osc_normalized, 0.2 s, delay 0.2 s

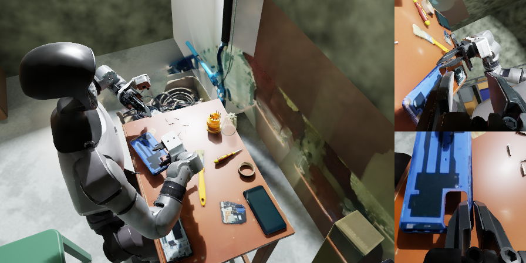R 192 40 35, -19 68 -71, 96 26 0, 6. L 161 170 126, 40 -92 -7, -36 -22 91, 36. Camera 71 -520 913, 22 57 -79, 93 -36 0

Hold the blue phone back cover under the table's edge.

[0.013, -0.034, 0.133, 0.128, -0.253, 0.146, 1.00, 0.000, 0.000, 0.000, 0.005, 0.001, 0.003, 0.14]
